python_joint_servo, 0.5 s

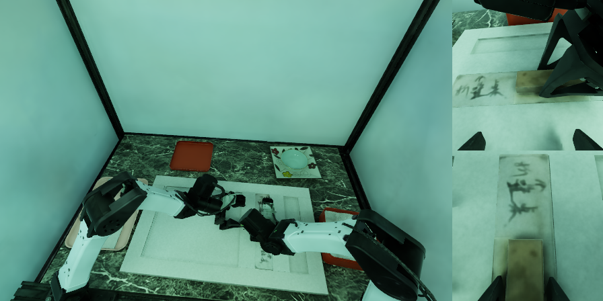R joints 58 104 51 -13 33 51, 281 -145 30, 64 -2 -77, -4 -100 0, 39. L joints -45 130 73 23 39 27, 308 -63 49, 1 -90 -43, -100 2 -6, 79. Camera -111 -31 817, 69 5 -72, 8 -100 1
right.servo_j([1.014, 1.821, 0.896, -0.222, 0.578, 0.882])
right.gripper.move(0.039)
left.servo_j([-0.792, 2.266, 1.278, 0.399, 0.680, 0.473])
left.gripper.move(0.079)

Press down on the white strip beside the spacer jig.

right.servo_j([1.014, 1.821, 0.896, -0.222, 0.581, 0.882])
right.gripper.move(0.038)
left.servo_j([-0.806, 2.333, 1.312, 0.399, 0.689, 0.463])
left.gripper.move(0.080)
